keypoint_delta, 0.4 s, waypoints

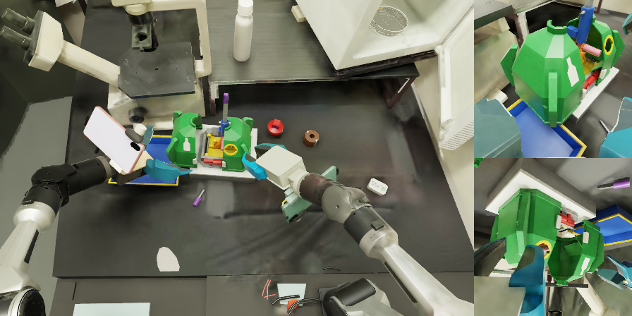R 75 700 369, -50 64 58, -75 2 -66, 25. L -130 718 393, 66 47 59, 67 0 -74, 9. Camera 846, 4 89 46, 100 -5 0

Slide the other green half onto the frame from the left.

R500500500503500503497500497 L506506500495500506504500495
